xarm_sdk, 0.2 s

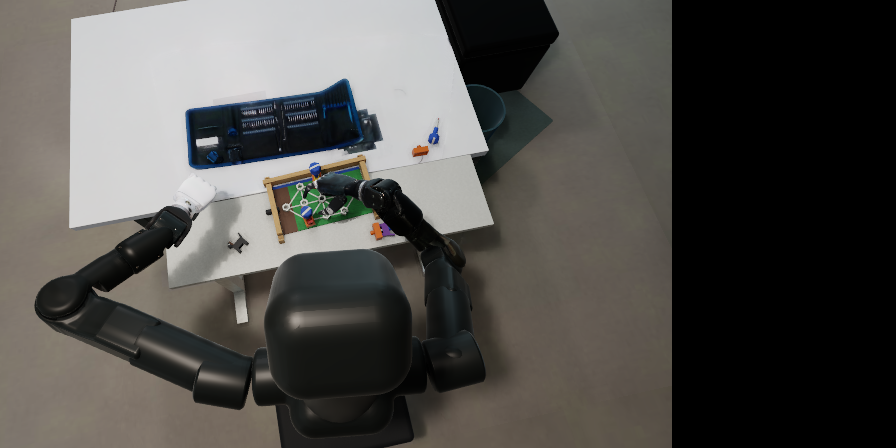R 416 34 138, -38 66 -65, 76 62 19, 53, tips -34 80 169, -36 151 179, -33 94 115, -52 95 113, -70 99 108. L 440 331 151, 15 23 -96, 84 -54 0, 50, tips 3 83 165, 5 153 179, 14 99 112, 32 102 111, 50 107 111. Camera 25 -5 1151, 31 -2 -95, -8 -100 -1
right.set_servo_cartesian([415.7, 33.8, 137.9, 163.8, -47.7, 141.2])
right.set_gripper_position(526)
right.move_thumb(-33.6, 80.2, 168.8)
right.move_index(-36.4, 150.9, 179.5)
right.move_middle(-33.1, 93.6, 115.2)
right.move_ring(-52.0, 94.9, 112.8)
right.move_little(-70.2, 98.6, 108.4)
left.set_servo_cartesian([440.1, 331.5, 150.6, 179.9, -15.7, 57.3])
left.set_gripper_position(497)
left.move_thumb(3.0, 83.5, 165.5)
left.move_index(5.1, 152.7, 178.6)
left.move_middle(13.6, 99.3, 111.5)
left.move_ring(32.1, 102.3, 110.8)
left.move_little(49.5, 107.1, 110.5)

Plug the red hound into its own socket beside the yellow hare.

right.set_servo_cartesian([417.4, 39.3, 131.2, 173.3, -56.9, 130.5])
right.set_gripper_position(582)
right.move_thumb(-33.5, 80.7, 168.7)
right.move_index(-36.4, 150.4, 179.5)
left.set_gripper_position(564)
left.move_thumb(3.0, 84.3, 165.3)
left.move_index(5.1, 152.4, 178.5)
